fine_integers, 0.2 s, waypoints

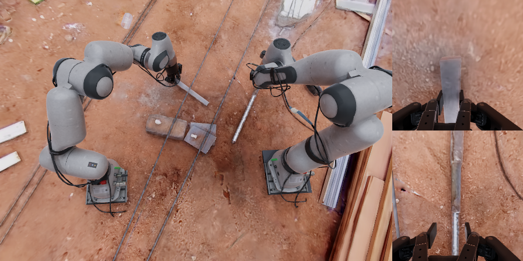R 425 -367 126, 0 0 -100, -47 -88 0, 52. L 522 92 39, -12 -15 -98, 78 -63 0, 29. Camera -167 15 1263, 29 -2 -96, -5 -100 0
42519,-36731,12562,30490,-7547,-7,5204,52215,9177,3881,27492,13197,-2683,2922

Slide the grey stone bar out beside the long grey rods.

42518,-36731,12569,30490,-7548,-13,5242,53417,11119,4065,28530,10896,-2781,5
